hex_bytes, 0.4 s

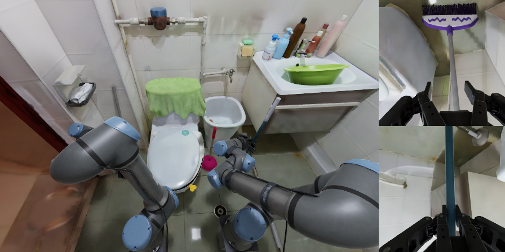R 389 782 571, 78 43 45, -49 -1 87, 17. L -504 881 655, 25 87 42, -96 16 24, 63. Camera 1369, 0 74 67, 100 0 0

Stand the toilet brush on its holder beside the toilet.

541AEA51F50F7DB689FFF5765354407FD7B9869478
